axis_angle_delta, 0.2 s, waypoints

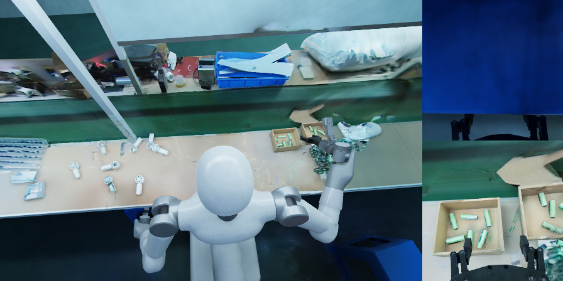R 409 -531 857, 71 10 -69, 4 -99 -10, 70. L 120 525 404, 36 25 -90, -5 -96 -29, 70. Camera -108 49 1897, 46 -1 -89, -7 -100 -2

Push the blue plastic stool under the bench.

right position: 0.0 0.0 0.0; rotation: -0.13 0.69 -0.71 0.1; gripper: 7.0
left position: 0.2 0.0 0.1; rotation: 0.09 -0.97 -0.24 0.2
